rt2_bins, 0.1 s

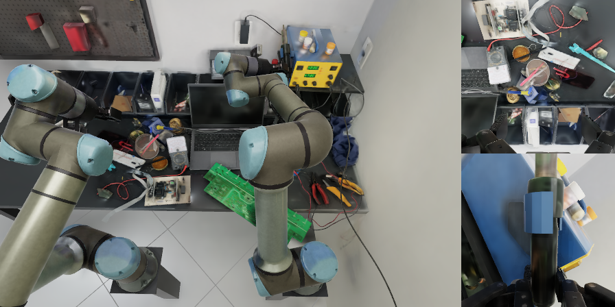R 721 -261 333, 33 -87 -36, -48 -48 73, 28. L 370 369 418, 47 1 -88, 0 100 1, 87. Camera -164 -29 1046, 55 0 -84, 1 -100 1

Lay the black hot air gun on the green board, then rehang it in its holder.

0 128 128 128 128 128 128 255 128 128 128 128 128 128 1
